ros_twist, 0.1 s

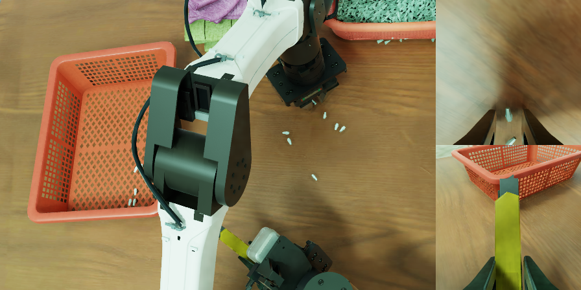R 172 190 79, 46 85 -26, 88 -48 0, 20. L 440 138 14, -2 -1 -100, 58 -81 -1, 19. Camera -1 -2 852, 38 30 -88, 14 -95 -27

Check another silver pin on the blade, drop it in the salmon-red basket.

right_twist: {linear: {x: 0.000, y: 0.000, z: 0.000}, angular: {x: 0.00, y: 0.00, z: 0.00}}
right_gripper: {position: 0.000}
left_twist: {linear: {x: 0.000, y: 0.000, z: 0.000}, angular: {x: 0.01, y: -0.03, z: 0.00}}
left_gripper: {position: 0.000}
